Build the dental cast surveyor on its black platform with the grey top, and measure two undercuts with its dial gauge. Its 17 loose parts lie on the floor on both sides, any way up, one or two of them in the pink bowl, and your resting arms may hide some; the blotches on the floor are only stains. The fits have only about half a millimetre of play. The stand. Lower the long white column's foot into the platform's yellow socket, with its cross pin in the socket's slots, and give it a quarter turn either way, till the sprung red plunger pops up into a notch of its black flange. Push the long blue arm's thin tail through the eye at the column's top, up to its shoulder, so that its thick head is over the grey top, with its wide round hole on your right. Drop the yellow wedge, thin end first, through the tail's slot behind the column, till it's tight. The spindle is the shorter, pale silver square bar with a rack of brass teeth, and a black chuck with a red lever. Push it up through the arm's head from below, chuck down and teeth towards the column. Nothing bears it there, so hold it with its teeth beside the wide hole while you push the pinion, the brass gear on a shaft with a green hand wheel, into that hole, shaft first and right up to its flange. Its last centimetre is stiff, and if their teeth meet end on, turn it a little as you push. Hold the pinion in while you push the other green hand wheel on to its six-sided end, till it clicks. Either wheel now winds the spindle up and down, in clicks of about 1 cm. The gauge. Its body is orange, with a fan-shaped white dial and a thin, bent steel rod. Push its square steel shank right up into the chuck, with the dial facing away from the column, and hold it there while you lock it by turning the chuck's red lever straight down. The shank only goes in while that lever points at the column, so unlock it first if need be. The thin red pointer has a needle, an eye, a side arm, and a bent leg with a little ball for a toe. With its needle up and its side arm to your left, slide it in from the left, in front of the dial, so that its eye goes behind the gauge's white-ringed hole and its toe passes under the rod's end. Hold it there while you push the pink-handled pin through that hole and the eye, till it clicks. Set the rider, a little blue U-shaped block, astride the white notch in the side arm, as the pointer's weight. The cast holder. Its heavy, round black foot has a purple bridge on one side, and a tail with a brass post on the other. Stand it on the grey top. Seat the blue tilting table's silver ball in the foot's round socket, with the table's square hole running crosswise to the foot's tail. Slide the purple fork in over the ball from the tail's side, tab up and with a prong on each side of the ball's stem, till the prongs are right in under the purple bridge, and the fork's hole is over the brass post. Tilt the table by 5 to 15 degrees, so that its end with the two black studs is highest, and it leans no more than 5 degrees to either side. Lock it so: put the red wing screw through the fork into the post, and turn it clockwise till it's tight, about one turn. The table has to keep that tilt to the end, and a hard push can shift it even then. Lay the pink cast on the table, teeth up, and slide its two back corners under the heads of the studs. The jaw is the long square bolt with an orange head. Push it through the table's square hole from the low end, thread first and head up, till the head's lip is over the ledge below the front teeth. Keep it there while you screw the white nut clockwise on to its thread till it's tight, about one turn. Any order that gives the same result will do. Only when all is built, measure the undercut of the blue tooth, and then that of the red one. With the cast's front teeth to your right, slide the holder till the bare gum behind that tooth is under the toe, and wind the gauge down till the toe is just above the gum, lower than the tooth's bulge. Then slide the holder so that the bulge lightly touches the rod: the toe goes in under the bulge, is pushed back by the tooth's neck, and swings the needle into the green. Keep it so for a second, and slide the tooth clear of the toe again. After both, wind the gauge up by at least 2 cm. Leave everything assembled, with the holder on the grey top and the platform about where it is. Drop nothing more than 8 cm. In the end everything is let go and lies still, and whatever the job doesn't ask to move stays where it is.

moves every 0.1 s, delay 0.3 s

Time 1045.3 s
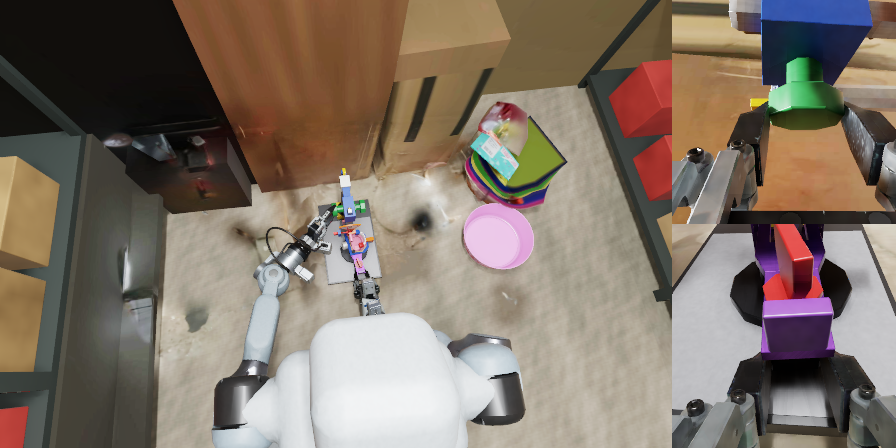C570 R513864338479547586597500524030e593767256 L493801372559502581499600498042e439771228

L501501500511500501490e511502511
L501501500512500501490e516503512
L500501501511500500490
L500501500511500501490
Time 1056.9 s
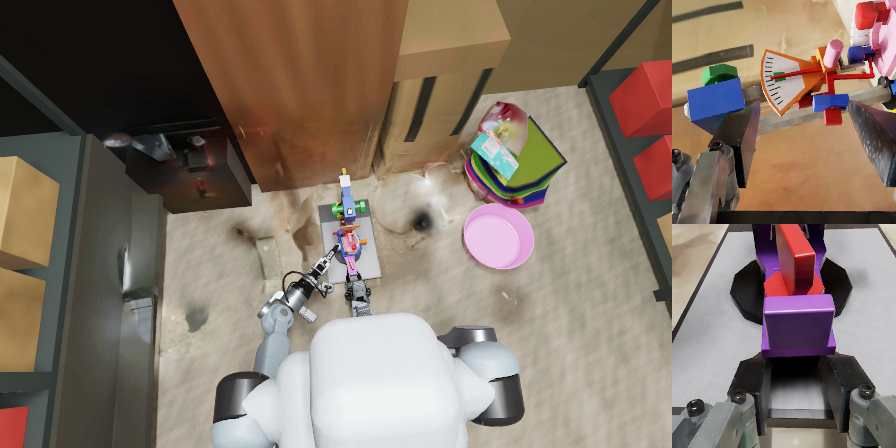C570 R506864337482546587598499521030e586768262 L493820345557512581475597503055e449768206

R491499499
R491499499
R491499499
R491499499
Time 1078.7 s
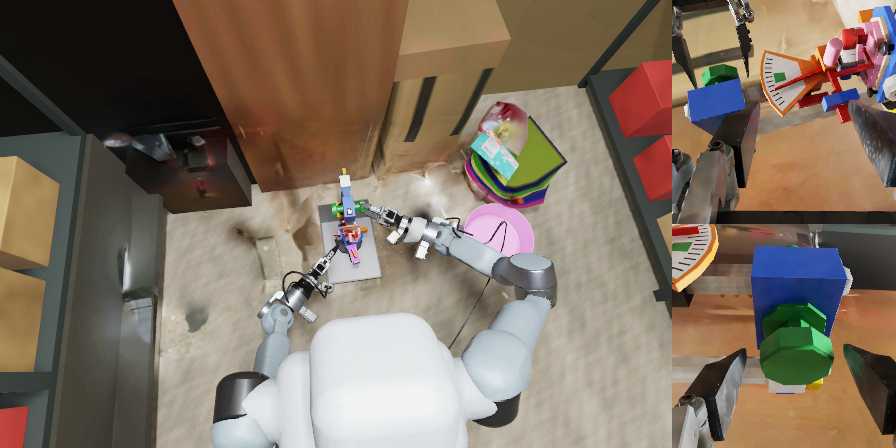C570 R513801375408495538501401488062e612735297 L493820345557512581475597503055e449768206

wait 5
R500500501499500500466
R500500501499500500466
R500500500500500500476
R500500500500500500487
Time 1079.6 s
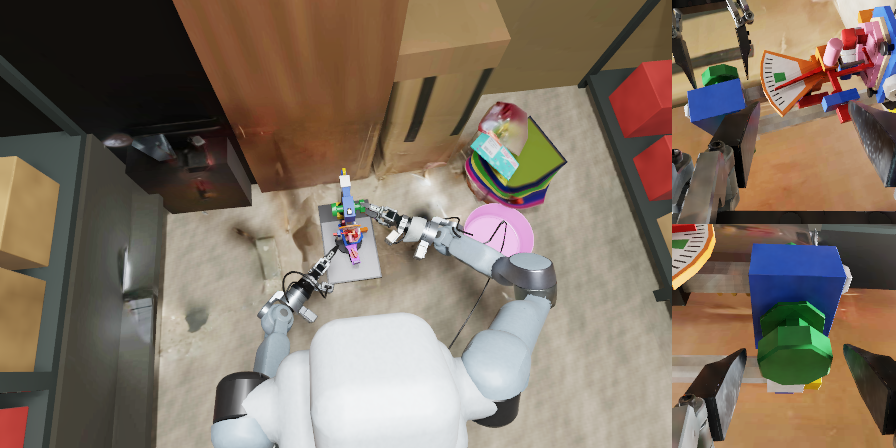C570 R513801376408495538501401488057e612735298 L493820345557512581475597503055e449768206

R500500500500500500487
R500500499500500500487
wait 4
R500500500494500500490
R499500500487500498490
R499500500485500497490
R499500499486500498490
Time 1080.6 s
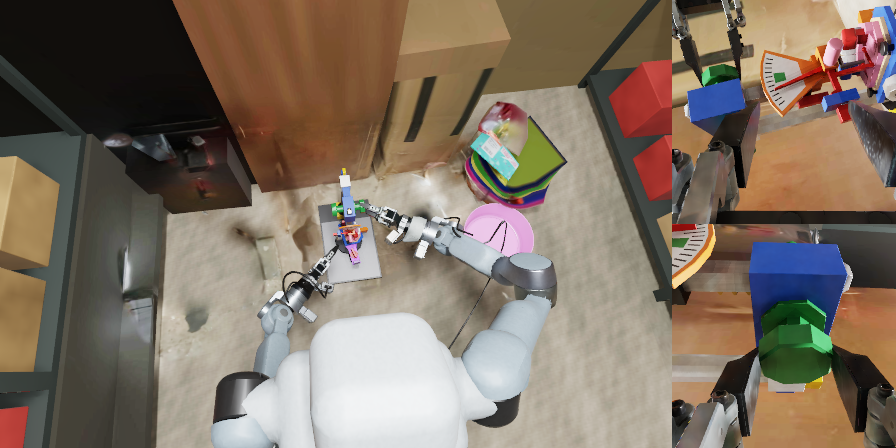C570 R513801376408495539501401490042e613734297 L493820345557512581475597503055e449768206

R499501499486499498490
R500501499485499498490
R500501499485500497490
R500501498486500497490
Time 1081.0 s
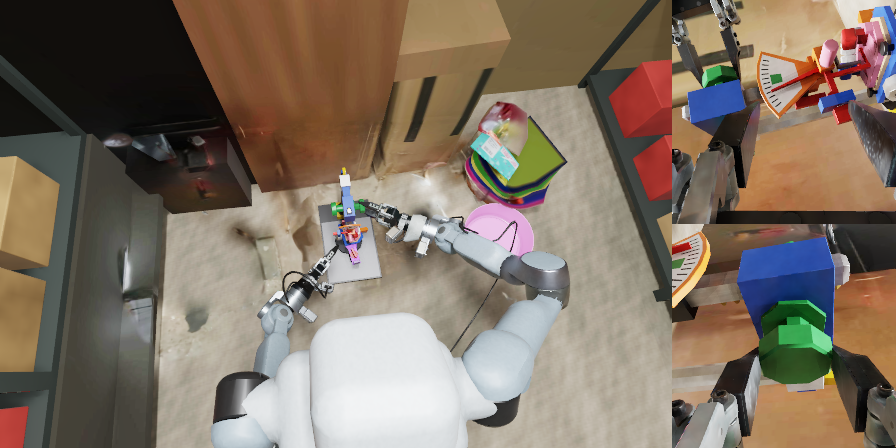C570 R513801376408506539498401511042e617730297 L493820345557512581475597503055e449768206

R500501499486499498490
R500501499486499498490e503485508
R500501499486499497490e503483509
R500502498485499497490
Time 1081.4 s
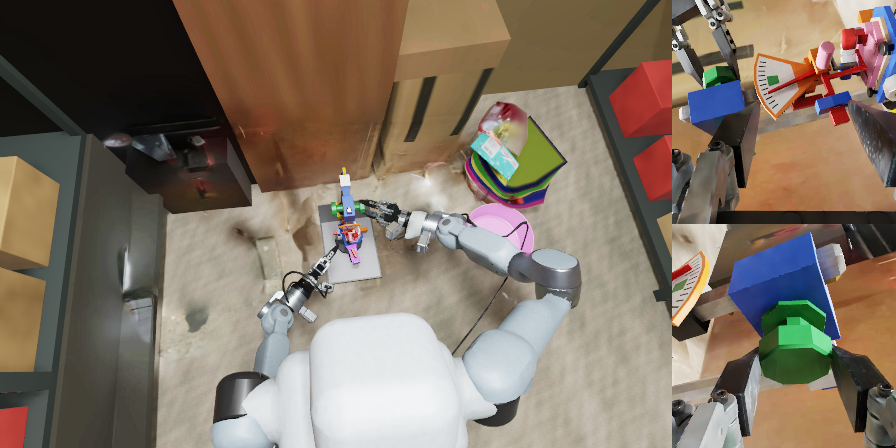C570 R513801376408517536495406532042e620725297 L493820345557512581475597503055e449768206

R500502498485500497490
R500502498486499497490
R500502498486499497490
R501502498486499497490
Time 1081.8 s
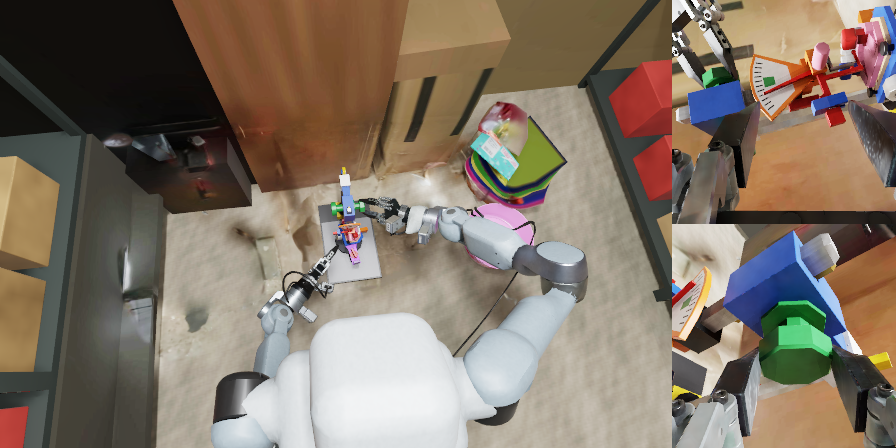C570 R513801376409527531493415553042e621720300 L493820345557512581475597503055e449768206

R500502498486499498490
R500502499486500498490
R500502500486500497490
R500502500486499497490
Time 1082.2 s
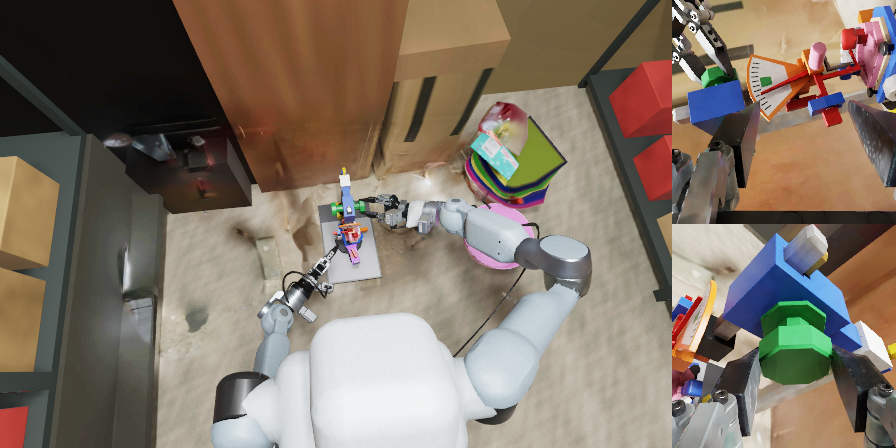C570 R513802375410536524490429570042e621716302 L493820345557512581475597503055e449768206

R500502500486499497490
R500502500486499497490
R500502500485500497490e493503505
R500502500485500497490e492505505
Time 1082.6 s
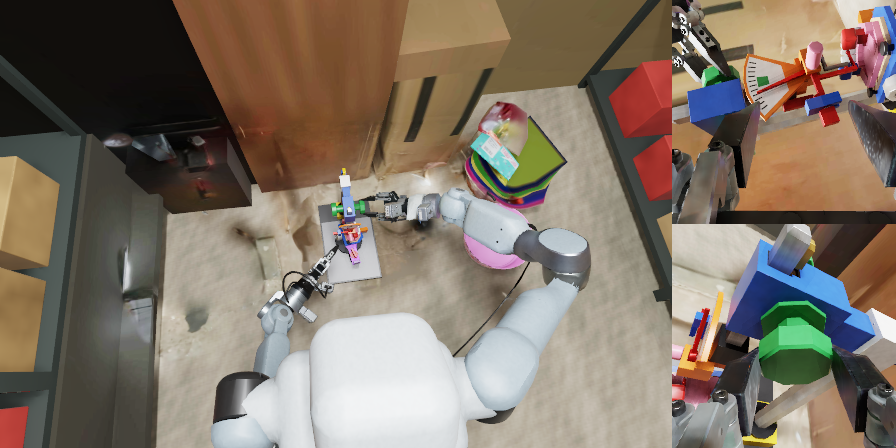C570 R513802375411543516488446583042e620713305 L493820345557512581475597503055e449768206

R500502500486500498490
R500503500486499498490
R500503500486499498490
R500502500486500497490
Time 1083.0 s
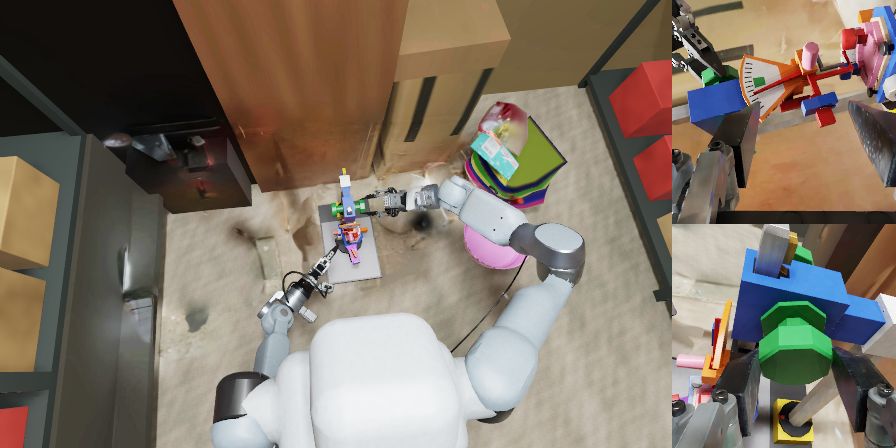C570 R513801374413548505487466593042e617713308 L493820345557512581475597503055e449768206

R500502499485500497490
R500503499485499497490
R500503500486499498490
R500503499486499498490
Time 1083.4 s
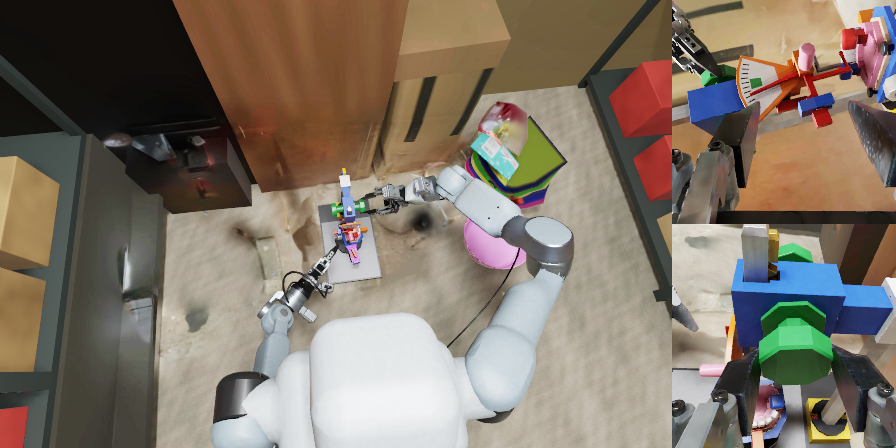C570 R513801374414550495487487598042e612714312 L493820345557512581475597503055e449768206

R500503499485500497490
R500503499485500497490
R500503499492499498490
R500503499
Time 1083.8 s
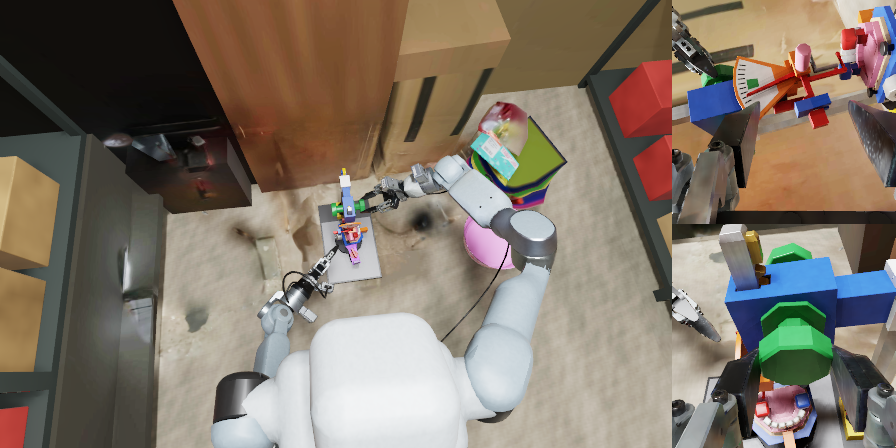C570 R513801374415550483486509599042e605716316 L493820345557512581475597503055e449768206

R500503498
R500503498
R500503498
R500503498
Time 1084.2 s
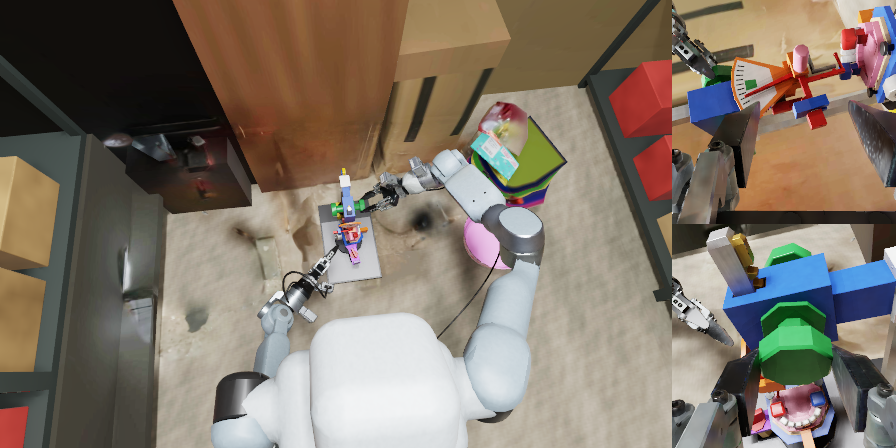C570 R513801374416550478486519597042e600717318 L493820345557512581475597503055e449768206

R500503498
R500503498
R500502499
R500502499
R500502499
R500502499
R500501498
R500501499
R501501499
R501501499
R500501499
R500501499499500500517 L495499493
R501501499499500500517 L490498486
R500500500500500500514 L486499482
R500497503501501500505 L487498482
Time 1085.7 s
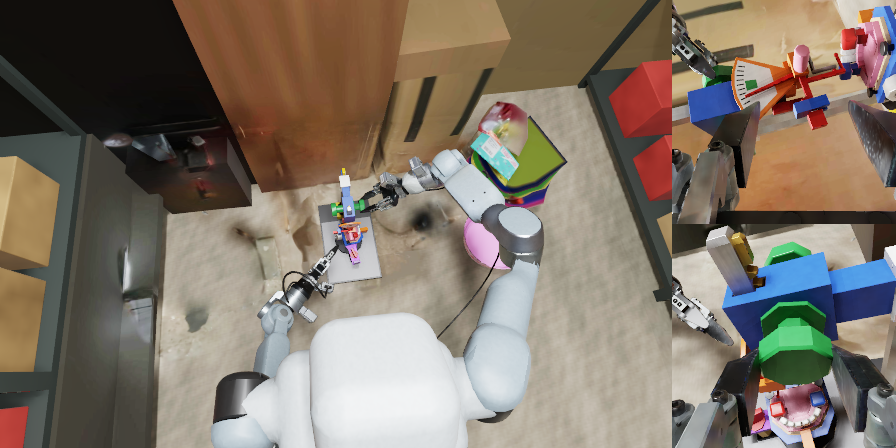C570 R513801374416550478486519597043e599717318 L493820345557512581475597503055e449767205

R509491505 L487497482
R519485507 L487497482
R528479512 L488497484
R528477514 L490498486
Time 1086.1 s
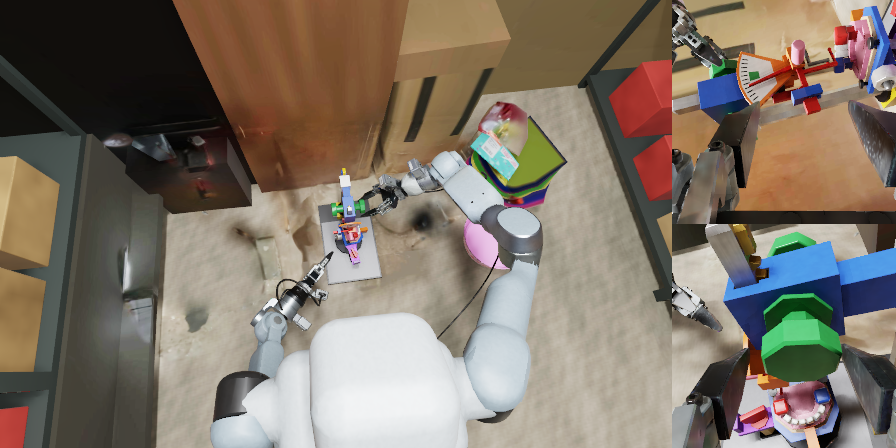C570 R513803373417551477485520597058e600717318 L488819338557512581475597503055e446765200

R526478514 L492498488e490493490
R515485511 L495499493e492495494
R512487509 L499499497
R512486508
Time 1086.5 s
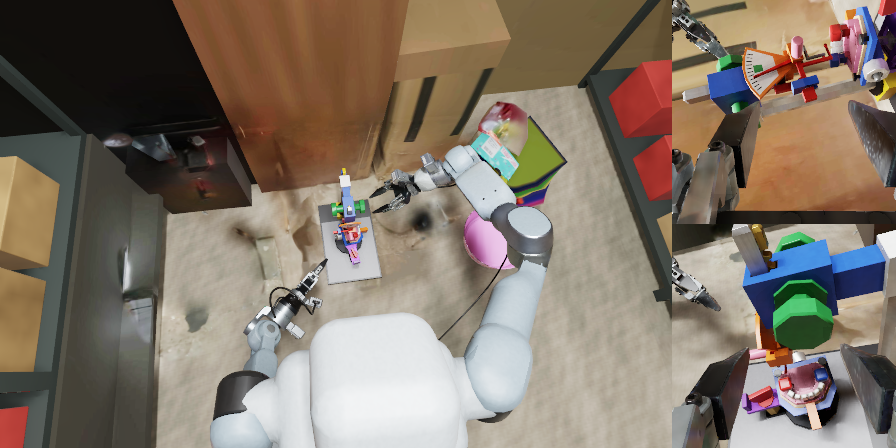C570 R523797375417551477485520597058e603714317 L484818332557512581475597503055e444763195

R514485510e502490503
R512487509e501490503
R511491506
R509491506
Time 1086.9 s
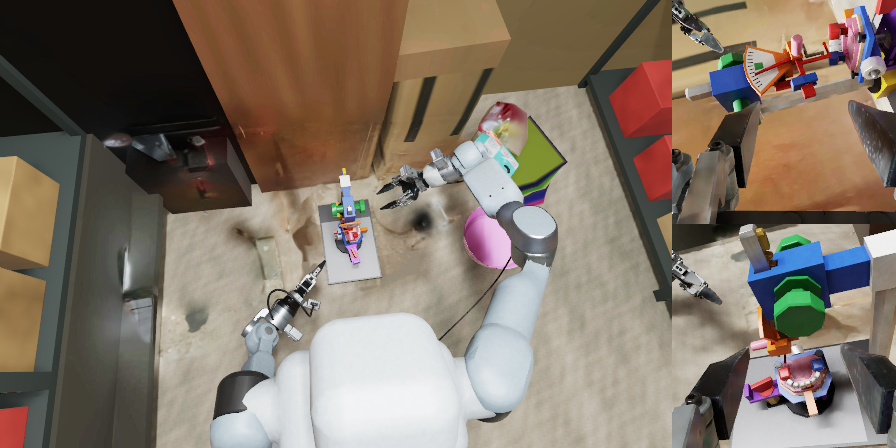C570 R528794376417551477485520597058e605713317 L483818331557512581475597503055e442762194

R508491506
R508491506
R508490506
R505491506
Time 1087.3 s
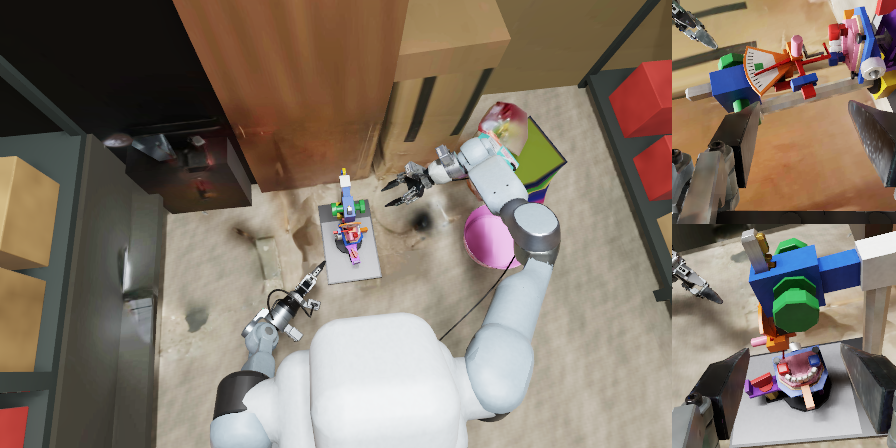C570 R532792377417551477485520597058e605710317 L483818331557512581475597503055e442762194

R503493506
R501494504
R500494504
R500494504
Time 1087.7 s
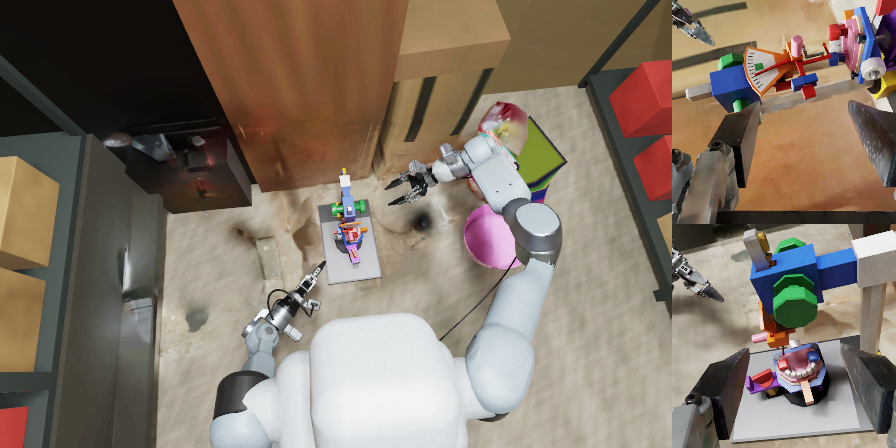C570 R534791378417551477486520597058e606710317 L483818331557512581475597503055e442762194

R500494504
R500494504
R500494504
R500494504
R500494504
R500494504
R500494504
R500494504
R500495504
R500497502
R500498501
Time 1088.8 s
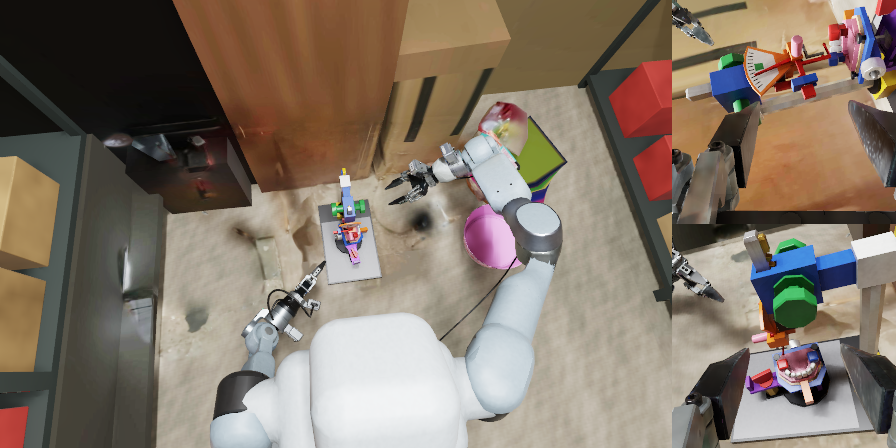C570 R534790378417551477486520597058e606710317 L483818331557512581475597503055e442762194

hold
hold
hold
hold
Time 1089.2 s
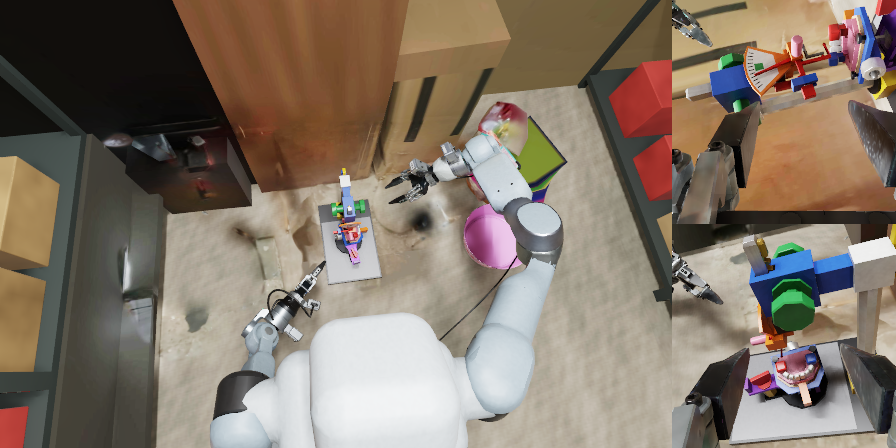C570 R534790379417551478486519597058e606709317 L483818331557512581475597503055e442762194

hold
hold
hold
hold
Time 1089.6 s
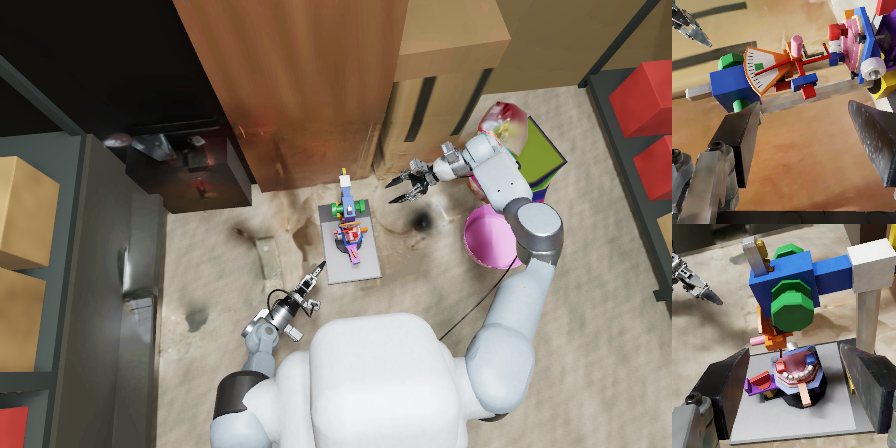C570 R534789379417551478486519597058e606709317 L483818331557512581475597503055e442762194

hold
hold
hold
hold
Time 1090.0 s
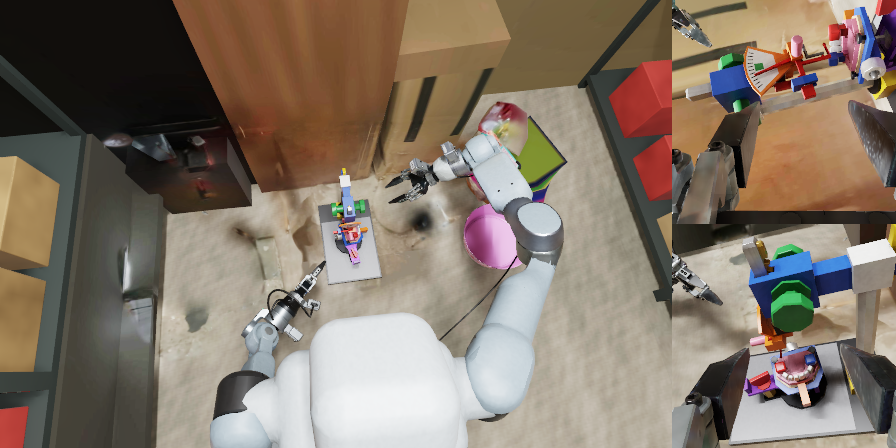C570 R534789379417551478486519597058e606709317 L483818331557512581475597503055e442762194

hold
hold
hold
hold
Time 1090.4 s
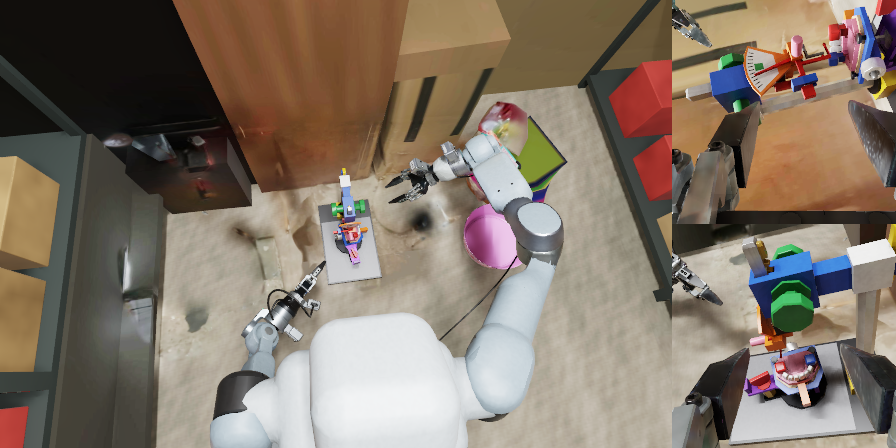C570 R534789379417550478486519597058e606709317 L483818331557512581475597503055e442762194

done
